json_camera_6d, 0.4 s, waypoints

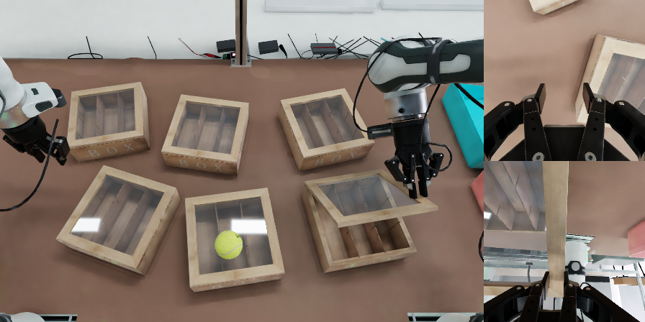R 417 75 741, 14 99 3, 99 -15 8, 24. L -487 -4 805, -5 55 84, 99 13 -3, 54. Camera 881, 0 -51 -86
{"right": {"position": [0.417, 0.075, 0.741], "rotation": [-0.086, -0.022, 0.996, 0.986, -0.145, 0.082], "gripper": 0.024}, "left": {"position": [-0.487, -0.004, 0.805], "rotation": [0.130, -0.827, 0.548, 0.990, 0.135, -0.032], "gripper": 0.054}}

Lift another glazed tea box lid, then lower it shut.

{"right": {"position": [0.423, 0.134, 0.768], "rotation": [-0.134, -0.374, 0.918, 0.986, -0.140, 0.087], "gripper": 0.000}, "left": {"position": [-0.528, -0.102, 0.923], "rotation": [-0.134, -0.961, 0.243, 0.989, -0.115, 0.093], "gripper": 0.054}}
